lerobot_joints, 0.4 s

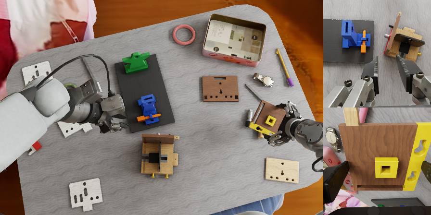R joints -89 -32 3 129 -110 5 -16, 351 -349 133, 50 14 -86, -71 64 -30, 93. L joints 110 59 -55 -103 -85 8 38, 428 83 240, -3 -46 -88, -99 -8 8, 24. Camera 106 63 1254, 31 -9 -95, -26 -97 0
{"right_j1.pos": -88.8, "right_j2.pos": -32.1, "right_j3.pos": 3.1, "right_j4.pos": 128.6, "right_j5.pos": -110.4, "right_j6.pos": 4.8, "right_j7.pos": -16.3, "right_grip.pos": 93, "left_j1.pos": 110.5, "left_j2.pos": 58.7, "left_j3.pos": -54.8, "left_j4.pos": -103.2, "left_j5.pos": -85.0, "left_j6.pos": 7.9, "left_j7.pos": 38.0, "left_grip.pos": 24}

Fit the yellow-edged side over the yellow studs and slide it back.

{"right_j1.pos": -93.9, "right_j2.pos": -29.4, "right_j3.pos": 10.9, "right_j4.pos": 133.4, "right_j5.pos": -118.5, "right_j6.pos": 8.1, "right_j7.pos": -25.7, "right_grip.pos": 52, "left_j1.pos": 117.7, "left_j2.pos": 62.5, "left_j3.pos": -60.3, "left_j4.pos": -92.2, "left_j5.pos": -93.4, "left_j6.pos": 12.5, "left_j7.pos": 45.6, "left_grip.pos": 24}
